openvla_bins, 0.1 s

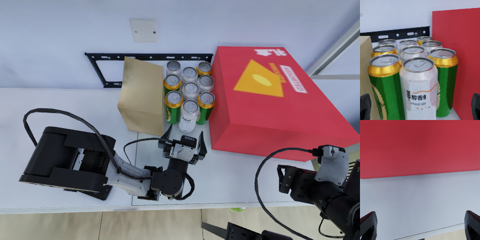R 305 136 469, 6 -20 98, 98 19 -2, 85. L 18 37 569, 22 -87 44, 97 24 -3, 95. Camera 693, 6 -45 -89

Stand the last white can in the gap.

done
